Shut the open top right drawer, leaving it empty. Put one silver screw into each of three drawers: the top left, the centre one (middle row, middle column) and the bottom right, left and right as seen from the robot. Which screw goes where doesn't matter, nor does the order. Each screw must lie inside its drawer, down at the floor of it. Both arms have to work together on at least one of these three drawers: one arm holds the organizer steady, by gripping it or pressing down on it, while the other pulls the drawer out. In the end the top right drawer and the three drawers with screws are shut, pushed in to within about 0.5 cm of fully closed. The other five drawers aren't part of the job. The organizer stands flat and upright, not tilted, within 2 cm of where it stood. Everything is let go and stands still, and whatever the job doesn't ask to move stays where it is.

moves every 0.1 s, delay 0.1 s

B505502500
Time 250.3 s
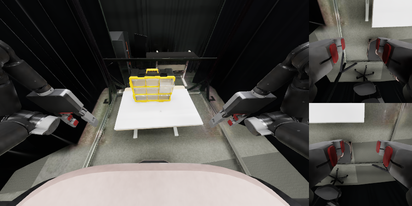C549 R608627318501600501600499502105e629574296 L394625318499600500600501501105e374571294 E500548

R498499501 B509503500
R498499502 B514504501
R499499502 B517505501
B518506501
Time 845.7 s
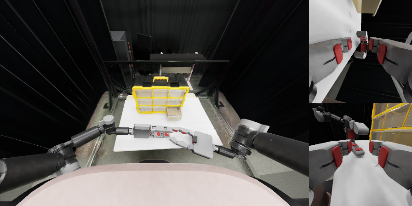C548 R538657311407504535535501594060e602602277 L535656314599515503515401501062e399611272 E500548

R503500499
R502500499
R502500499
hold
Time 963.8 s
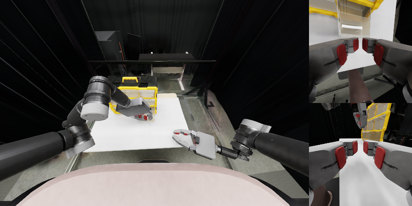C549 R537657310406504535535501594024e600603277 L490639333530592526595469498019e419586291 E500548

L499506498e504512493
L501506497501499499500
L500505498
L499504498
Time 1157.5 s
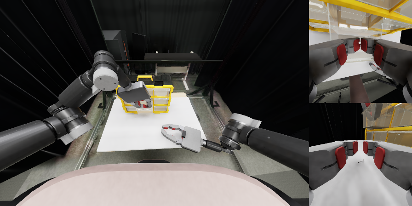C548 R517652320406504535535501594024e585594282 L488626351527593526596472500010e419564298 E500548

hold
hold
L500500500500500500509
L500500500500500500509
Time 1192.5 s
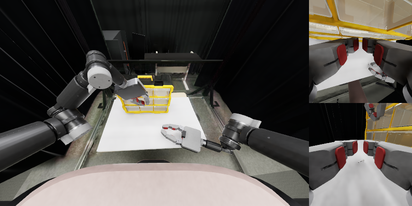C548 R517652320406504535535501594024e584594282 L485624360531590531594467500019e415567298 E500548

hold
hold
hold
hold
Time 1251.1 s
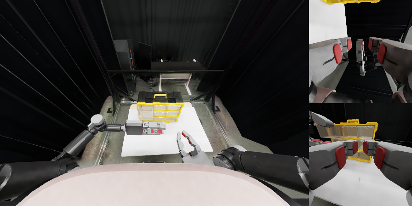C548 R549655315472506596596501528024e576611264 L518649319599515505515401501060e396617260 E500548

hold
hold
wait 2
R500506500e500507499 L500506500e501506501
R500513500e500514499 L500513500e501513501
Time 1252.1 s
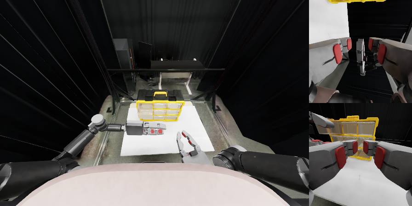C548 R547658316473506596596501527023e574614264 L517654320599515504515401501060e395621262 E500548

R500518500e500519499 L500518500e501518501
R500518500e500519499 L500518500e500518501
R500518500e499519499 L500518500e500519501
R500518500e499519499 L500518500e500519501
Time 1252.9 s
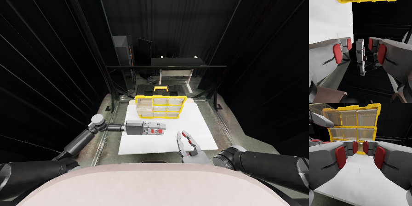C549 R548658313472506596596501528023e576613261 L518652317599515504515401501060e396620259 E500548

R500518500e500519499 L500519500e500518501
R500518500e500519499 L500518500e501518501
R500518500e500519499 L500518499e501518501
R500518500e500519499 L500519499e500519501
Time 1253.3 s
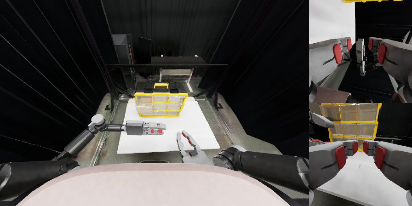C549 R548657313473506596596501527024e575612261 L517652317599515503515401501060e395619261 E500548

R501518500e500520499 L500518500e500519502
R500519500e500520499 L500518500e501519502
R500518500e500519499 L500518500e501518502
R500518500e500519499 L500518500e501518502
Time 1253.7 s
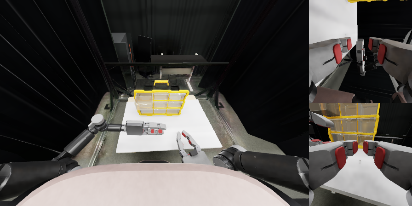C549 R549658313474506596596501526023e575613260 L518652317599515502515401501060e395620261 E500548

R500518500e500519499 L500518500e501518502
R500512500e500513499 L500513500e500513502
R500506500e500508499 L500506500e500507502
R500503500e499505500 L500503500e500505501
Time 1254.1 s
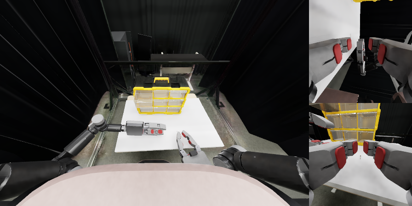C548 R550654317473506596596501527024e577610264 L520650320599515503515401501060e397616263 E500548

R500503500e499505500 L500503500e500506501
R500504500e500505500 L500504500e501505502
R500503500e500504500 L500503500e501504501
R500503500e499505500 L500503500e500505501
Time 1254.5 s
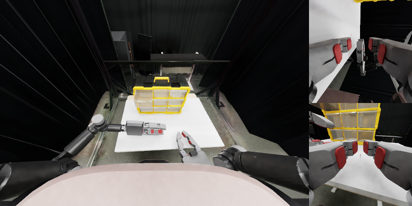C548 R550654317473506596596501527023e577610264 L520649321599515503515401501060e398616263 E500548

R500503500e499506500 L500503500e499506501
R500504500e500505500 L500503500e500505501
R500503500e500504499 L500503500e501504501
R500503500e499505500 L500503500e500505501
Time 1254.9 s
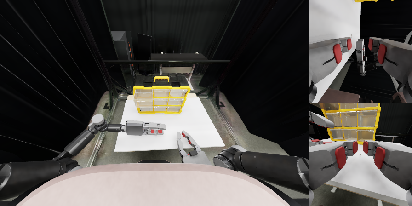C548 R550654317473506596596501527024e578610264 L520649321599515503515401501060e398616263 E500548

R500503500e499506500 L500503500e499506501
R500504500e499505500 L500504500e500505501
R500503500e499504500 L500503500e500504501
Re500504500 L500502500e500504501
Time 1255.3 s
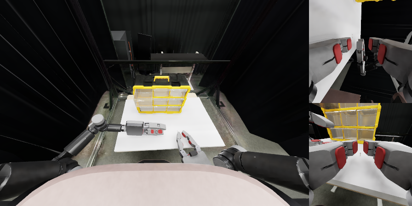C548 R552656314473506596596501527023e579611262 L521651318599515503515401501060e399617261 E500548

Re499504501 Le500504501
Re499503501 Le499504501
Re499503501 Le499504501
Re499503501 Le500504501
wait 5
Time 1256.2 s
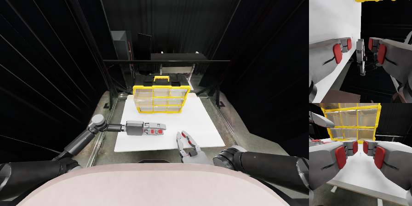C548 R552656314473506596596501527024e579611261 L522651318599515503515401501060e399617261 E500548

hold
hold
hold
hold
hold
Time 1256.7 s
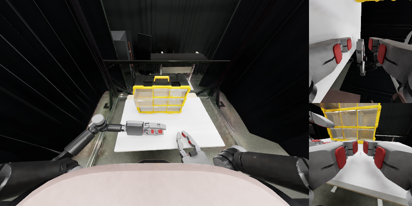C548 R552656314473506596596501527024e579611261 L522651318599515503515401501060e399617261 E500548

hold
hold
hold
hold
hold
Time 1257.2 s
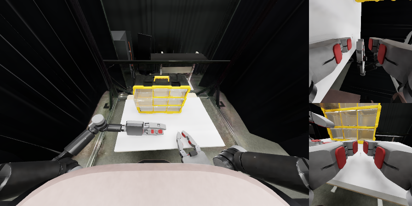C548 R552656314473506596596501527024e579611261 L522651318599515503515401501060e399617261 E500548

hold
hold
hold
hold
hold
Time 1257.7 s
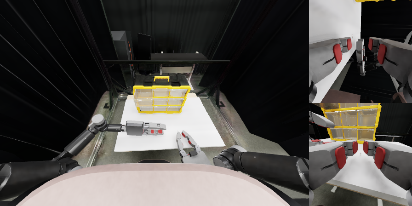C548 R552656314473506596596501527023e579611261 L522651318599515503515401501060e399617261 E500548

hold
hold
hold
hold
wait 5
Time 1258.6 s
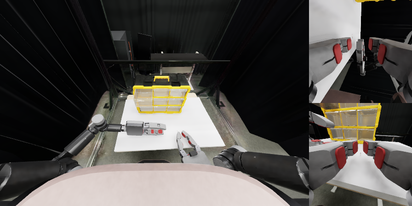C548 R552656314473506596596501527024e579611261 L522651318599515503515401501060e399617261 E500548

hold
hold
hold
hold
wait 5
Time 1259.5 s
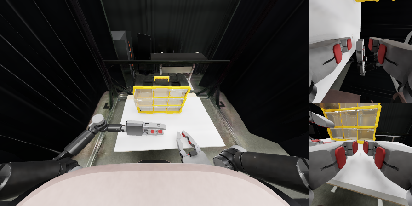C548 R552656314473506596596501527024e579611261 L522651318599515503515401501060e399617261 E500548

hold
hold
hold
hold
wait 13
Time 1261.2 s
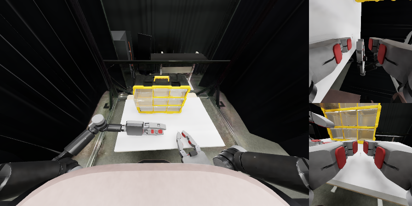C548 R552656314473506596596501527024e579611261 L522651318599515503515401501060e399617261 E500548

hold
hold
hold
hold
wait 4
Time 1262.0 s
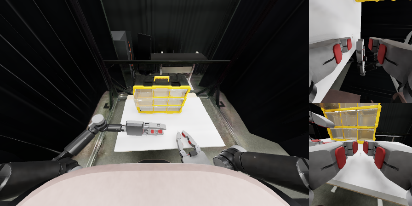C548 R552656314473506596596501527024e579611261 L522651318599515503515401501060e399617261 E500548

hold
hold
hold
hold
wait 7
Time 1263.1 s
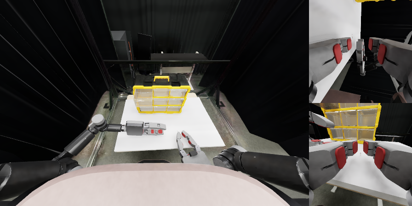C548 R552656314473506596596501527024e579611261 L522651318599515503515401501060e399617261 E500548

R500503504 L500502500
R499505507501501500500 L500503500
R498504507 L500502500
R498504505 L500502500
R499504505 L500502500
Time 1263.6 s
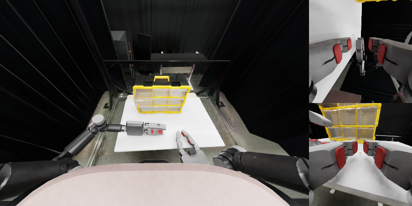C548 R552658316474506596597501526023e579611261 L521652318599516503515401501060e400617261 E500548

R499503506 L500502500
R499503505
R499503504500501500500 L500502501
R499503504
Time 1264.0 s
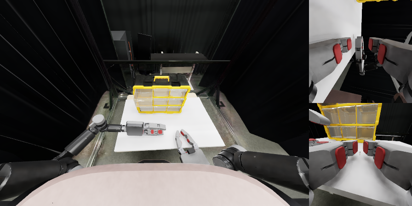C548 R551659318474506596597501526024e579611262 L521652318599516503515401501060e400617261 E500548

R499502504
R499502503 L500501500
R499503503 L500502500
R499502503
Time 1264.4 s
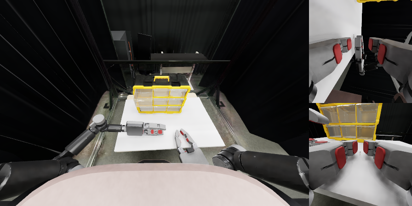C548 R551660320475506597597501525023e579611262 L521653318599516503515401501060e400617262 E500548

R499502502
R499502502 L500501500
R499502502 L500502500
R500501502501501500500
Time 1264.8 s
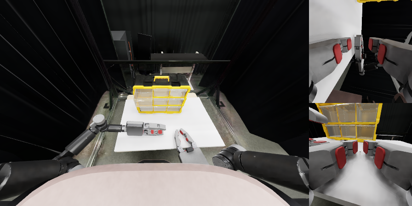C548 R551661321475506597597501525024e578610262 L521653318599516503515401501060e400617262 E500548

R500501502
R499502502 L501501500
R499502502 L500502500
R500502502
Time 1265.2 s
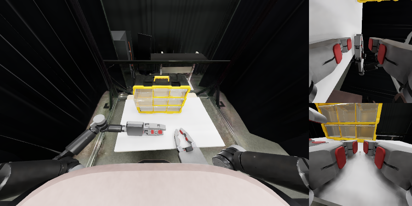C548 R550661322476505597597501524023e578611262 L521653318599515503515401501060e400617262 E500548

R500502502 L500502500
R499501502
R499501502 L500502500
R500502502
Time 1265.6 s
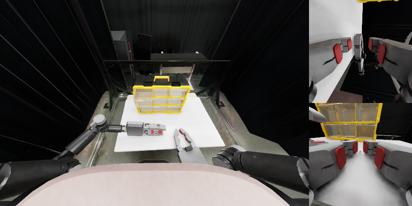C548 R550662322476505597597501524024e578611262 L521654318599515503515401501060e400617262 E500548

hold
hold
hold
hold
hold
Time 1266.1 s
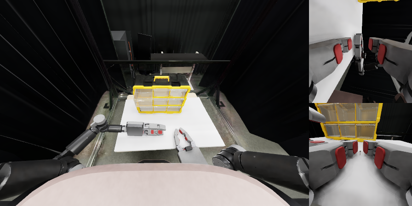C548 R550662323476505597597501524024e578611262 L521654318599515503515401501060e400617262 E500548

hold
hold
hold
hold
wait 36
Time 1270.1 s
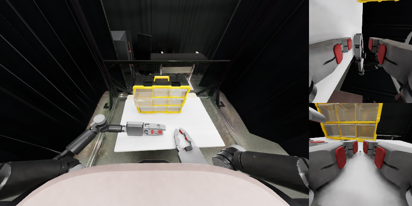C548 R550662323476505597597501524024e578611262 L521654318599515503515401501060e400617262 E500548

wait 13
R499501500
R499501501
R499501502
R500502502
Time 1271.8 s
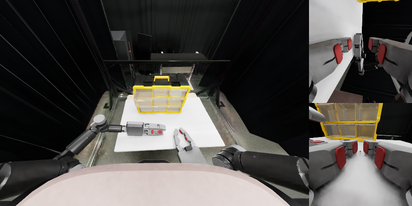C548 R550662323476505597597501524024e578611262 L521654318599515503515401501060e400617262 E500548

hold
R500501501
R499502501
R499502501
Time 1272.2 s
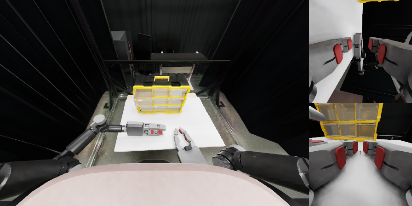C548 R550662324476505597597501524023e578611262 L521654318599515503515401501060e400617262 E500548

R500503501
R500503500
R500502500
hold
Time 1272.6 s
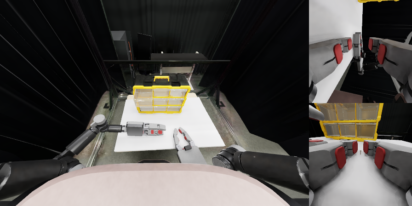C548 R550663324476505597597501524024e578611262 L521654318599515503515401501060e400617262 E500548

hold
hold
hold
hold
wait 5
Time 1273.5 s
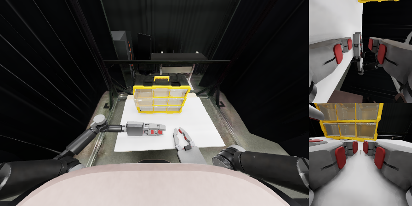C548 R550663324476505597597501524023e578611262 L521654318599515503515401501060e400617262 E500548

hold
hold
hold
hold
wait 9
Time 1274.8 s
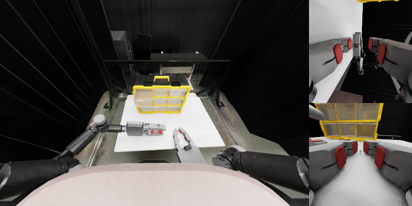C548 R550663324476505597597501524023e578611262 L521654318599515503515401501060e400617262 E500548

hold
hold
hold
hold
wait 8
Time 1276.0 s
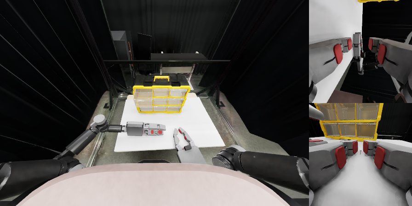C548 R550663324476505597597501524024e578611262 L521654318599515503515401501060e400617262 E500548

hold
hold
hold
hold
hold
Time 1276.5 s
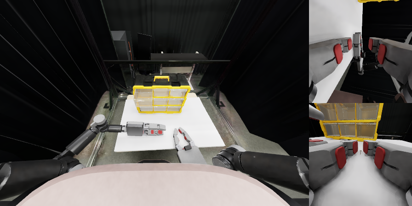C548 R550663324476505597597501524024e578611262 L521654318599515503515401501060e400617262 E500548

hold
hold
hold
hold
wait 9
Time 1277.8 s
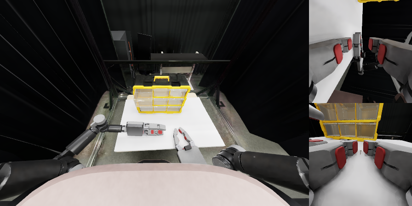C548 R550663324476505597597501524023e578611262 L521654318599515503515401501060e400617262 E500548

hold
hold
R500502500
R500502500
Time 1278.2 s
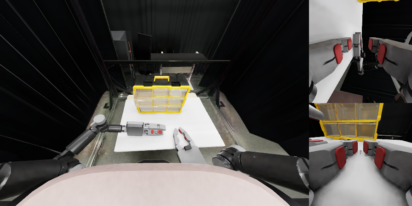C548 R549663324476505597597501524024e578611261 L521654318599515503515401501060e400617262 E500548

R500502500
R500503500
hold
hold
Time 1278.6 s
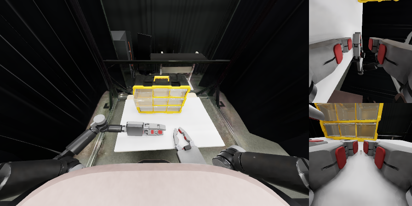C548 R549663324475504597597501524023e578611261 L521654318599515503515401501060e400617262 E500548

hold
hold
R501499500
R501497500
R500496500
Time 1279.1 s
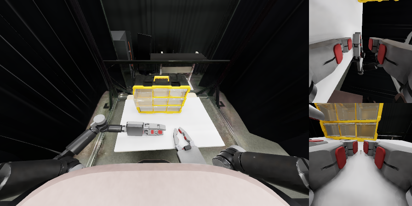C548 R549663324475504597597501525024e578611261 L521654318599515503515401501060e400617262 E500548

R499496500
R500498499
R501500498
R500501498
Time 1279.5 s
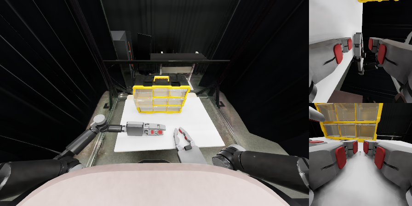C548 R550662324476504597597500524024e578610262 L521654318599515503515401501060e400617262 E500548

R500501498
R500502499
R500503500
R500503500
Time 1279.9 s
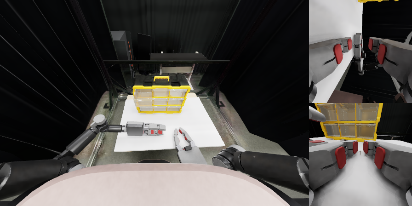C548 R550662323476505597597501524024e578611262 L521654318599515503515401501060e400617262 E500548

hold
R500502500
R500503500
R500503500
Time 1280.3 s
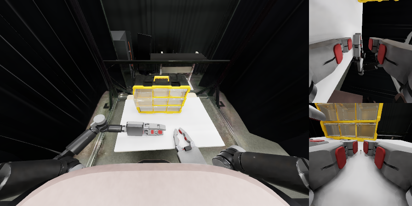C548 R549663323475505597597501525024e578611261 L521654318599515503515401501060e400617262 E500548

hold
hold
hold
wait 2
R500501500500500500486
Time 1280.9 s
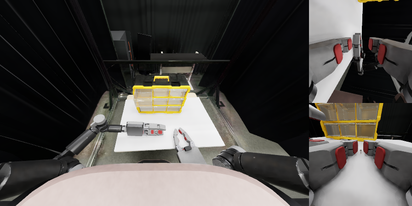C548 R549663323475504597597501525024e578611261 L521654318599515503515401501060e400617262 E500548

R500501500500500500486
hold
hold
hold
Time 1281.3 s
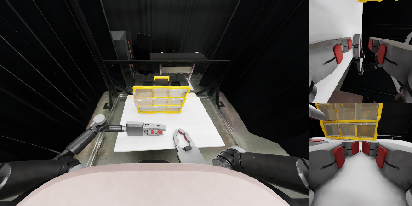C548 R549663323475504597597501525009e578611261 L521654318599515503515401501060e400617262 E500548

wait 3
R500499500
R500497500
R500496500
R500496500
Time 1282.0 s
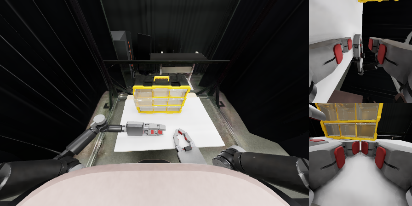C548 R550663323475505597597501525009e578611261 L521654318599515503515401501060e400617262 E500548

R500498500
hold
hold
R499500500500499500500
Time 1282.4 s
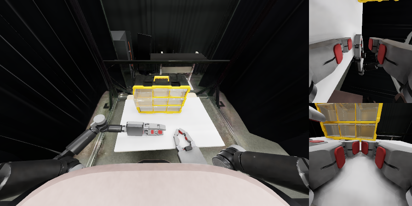C548 R550662323476505597597500524009e578611262 L521654318599515503515401501060e400617262 E500548

R499500500500498500500
hold
R498500500500495500500
R497500499500492500500
